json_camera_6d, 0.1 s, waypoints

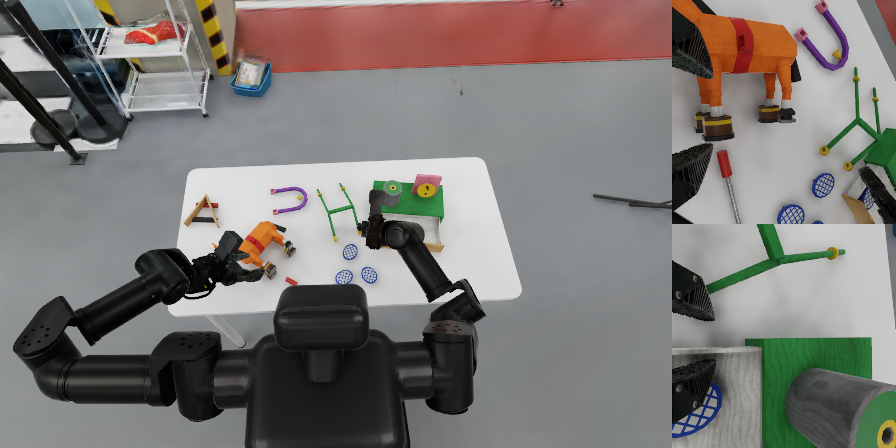R 128 10 1412, 4 -6 100, 100 8 -4, 38. L -252 123 1231, 42 -4 91, 74 59 -32, 61. Camera 1280, 0 -47 -88
{"right": {"position": [0.128, 0.010, 1.412], "rotation": [0.076, -0.995, -0.062, 0.996, 0.078, -0.039], "gripper": 0.038}, "left": {"position": [-0.252, 0.123, 1.231], "rotation": [0.522, -0.808, -0.274, 0.742, 0.589, -0.322], "gripper": 0.061}}

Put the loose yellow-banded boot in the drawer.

{"right": {"position": [0.134, 0.013, 1.410], "rotation": [0.074, -0.995, -0.064, 0.996, 0.077, -0.039], "gripper": 0.038}, "left": {"position": [-0.300, 0.143, 1.242], "rotation": [0.515, -0.823, -0.238, 0.763, 0.567, -0.310], "gripper": 0.062}}
